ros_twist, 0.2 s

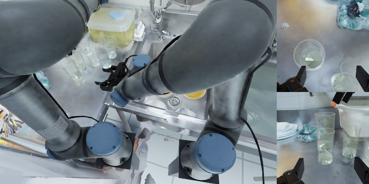R 325 325 126, 18 97 -15, 98 -18 0, 81. L 409 506 214, -38 32 -87, 64 77 1, 82. Camera -105 7 764, 48 14 -86, 15 -99 -7

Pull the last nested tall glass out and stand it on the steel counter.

right_twist: {linear: {x: 0.000, y: 0.000, z: 0.000}, angular: {x: 0.00, y: 0.00, z: 0.00}}
right_gripper: {position: 0.082}
left_twist: {linear: {x: -0.150, y: -0.027, z: 0.107}, angular: {x: 0.00, y: 0.00, z: 0.00}}
left_gripper: {position: 0.082}
